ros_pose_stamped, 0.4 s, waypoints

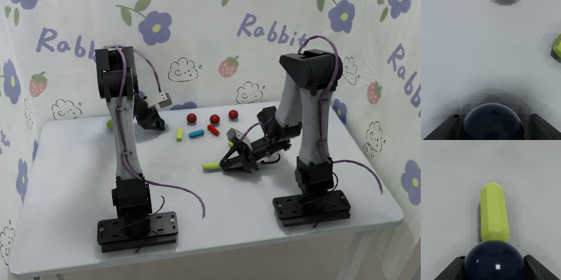R 207 -42 16, 3 89 -45, 100 -6 -6, 35. L 440 144 17, 9 -59 -81, -98 -18 2, 43. Camera -660 162 864, 75 -13 -65, -17 -99 0
right_pose: {position: {x: 0.2067, y: -0.0417, z: 0.0165}, orientation: {x: -0.632, y: -0.571, z: -0.365, w: 0.376}}
right_gripper: {position: 0.0345}
left_pose: {position: {x: 0.4396, y: 0.1440, z: 0.0173}, orientation: {x: 0.733, y: -0.605, z: 0.233, w: 0.207}}
left_gripper: {position: 0.0425}

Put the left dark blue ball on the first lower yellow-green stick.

right_gripper: {position: 0.0235}
left_pose: {position: {x: 0.4388, y: 0.1451, z: 0.0410}, orientation: {x: 0.728, y: -0.612, z: 0.230, w: 0.207}}
left_gripper: {position: 0.0245}
